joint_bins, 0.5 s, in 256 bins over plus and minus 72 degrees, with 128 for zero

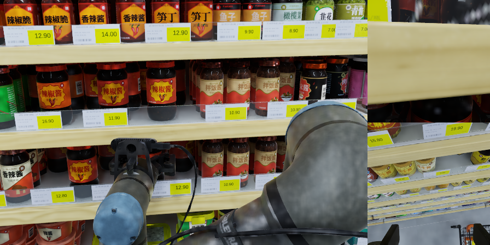R joints -73 -54 -112 -78 83 16, 371 -458 -124, 49 1 -87, -1 -100 -2, 88. L joints -11 -84 -133 36 7 0, 448 624 -84, 100 -7 2, -7 -100 1, 67. Camera -376 527 236, 96 2 -29, 2 -100 -1

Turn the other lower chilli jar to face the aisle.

128 128 128 128 128 128 255 128 115 140 130 107 127 235
